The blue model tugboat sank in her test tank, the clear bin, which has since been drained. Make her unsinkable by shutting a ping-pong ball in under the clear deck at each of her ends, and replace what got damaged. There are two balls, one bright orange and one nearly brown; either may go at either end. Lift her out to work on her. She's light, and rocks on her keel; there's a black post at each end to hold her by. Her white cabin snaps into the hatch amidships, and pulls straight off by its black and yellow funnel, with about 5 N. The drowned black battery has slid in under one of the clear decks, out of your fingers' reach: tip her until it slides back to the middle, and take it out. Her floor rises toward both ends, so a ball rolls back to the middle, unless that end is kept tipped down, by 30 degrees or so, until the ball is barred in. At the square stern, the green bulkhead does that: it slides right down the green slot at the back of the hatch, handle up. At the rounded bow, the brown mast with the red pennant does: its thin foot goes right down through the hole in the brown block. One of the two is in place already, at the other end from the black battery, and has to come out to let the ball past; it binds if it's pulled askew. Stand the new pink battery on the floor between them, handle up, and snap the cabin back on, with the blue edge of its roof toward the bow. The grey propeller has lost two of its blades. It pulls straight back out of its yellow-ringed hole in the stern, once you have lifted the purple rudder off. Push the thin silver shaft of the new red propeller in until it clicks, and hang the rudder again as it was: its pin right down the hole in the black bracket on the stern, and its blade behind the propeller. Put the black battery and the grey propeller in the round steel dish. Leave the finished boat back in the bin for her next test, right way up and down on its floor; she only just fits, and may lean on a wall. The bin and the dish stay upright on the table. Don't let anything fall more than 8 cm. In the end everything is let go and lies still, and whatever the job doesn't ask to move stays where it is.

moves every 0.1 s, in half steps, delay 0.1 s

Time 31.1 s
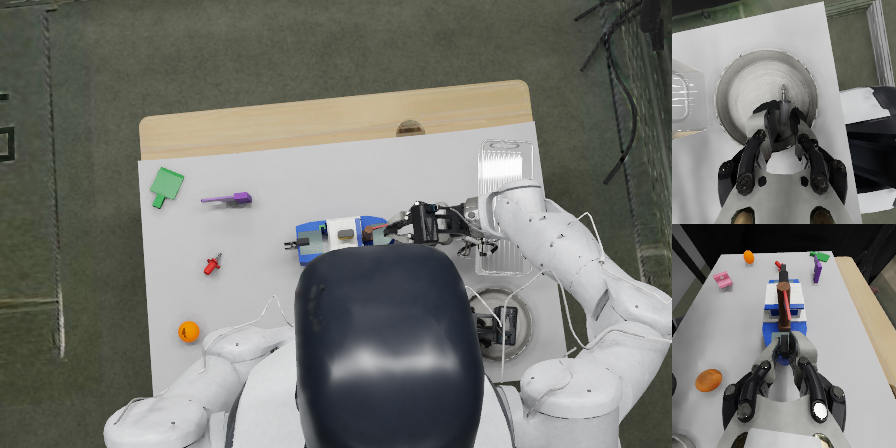C581 R525884304407536491490500600010e611809257 L574902257567574495493499400013e466817241

L500498500502500500519
L500500500502500500519
L500500500500500500516
L498502500
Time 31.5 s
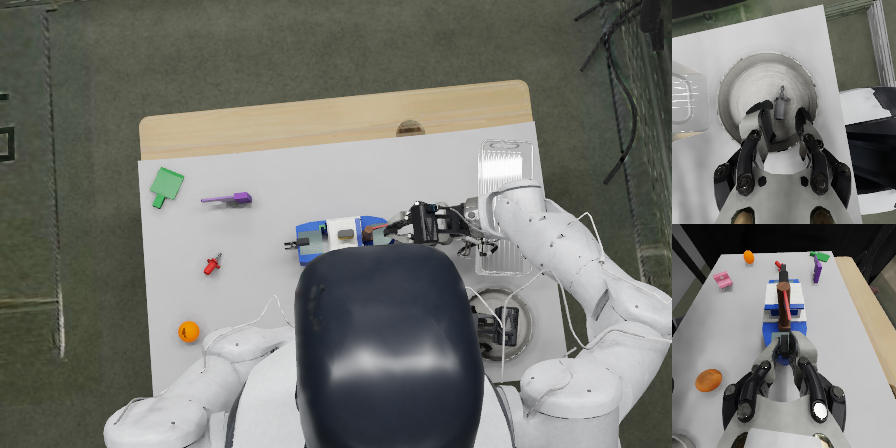C581 R525884304407536491490500600010e611809257 L575902257567574495492500400030e466817241

hold
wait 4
L498488500
L498474500
L485458507
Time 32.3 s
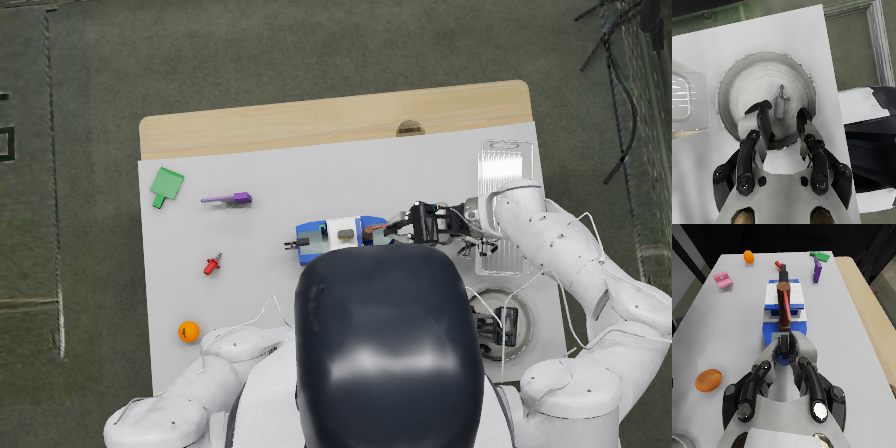C581 R525884304407536491490500600010e611809257 L574902257567574495493500400032e465817241

L473448514
L454454523
L444462524
L440470526
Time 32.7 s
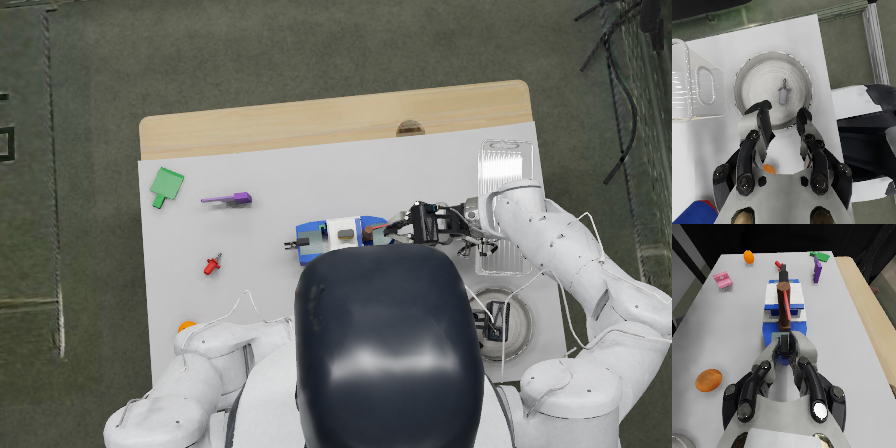C581 R525884304407536491490500600010e611809257 L567892259567574494492499400032e454818243

L440470526
L438470526
L434472528
L461482517
